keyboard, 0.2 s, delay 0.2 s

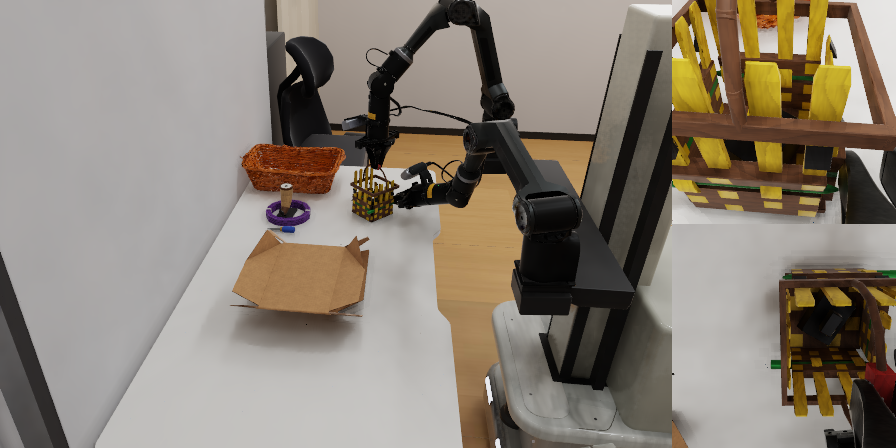R 111 604 1408, -1 100 -1, 77 2 63, 10. L 176 713 1416, -66 41 63, 69 1 72, 16. Camera 758, 0 49 87, 100 0 0

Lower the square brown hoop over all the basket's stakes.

R> f1 w1 x10
